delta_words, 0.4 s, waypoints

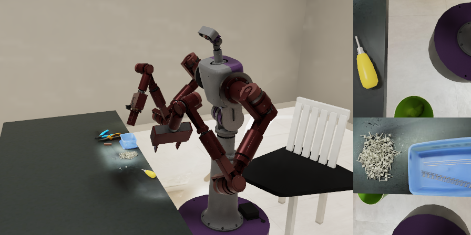R -237 687 1804, -31 87 -38, -30 29 91, 92. L -45 684 1488, -19 81 56, 95 0 32, 92. Base. Camera 820, 0 34 94, 100 0 0

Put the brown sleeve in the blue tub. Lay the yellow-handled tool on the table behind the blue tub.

R right 0 L right 0 B519500500
